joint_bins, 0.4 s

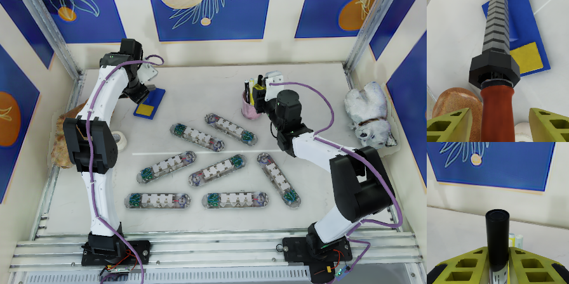R joints 19 92 49 34 2 2, 466 -152 220, 94 29 -17, 29 -96 -2, 14. L joints -7 124 119 -63 -12 36, 508 276 154, 38 17 -91, -57 -73 -37, 45. Camera -164 -6 956, 50 1 -86, -2 -100 -2

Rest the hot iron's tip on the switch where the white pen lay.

127 139 138 127 128 128 23 128 128 128 128 129 128 125
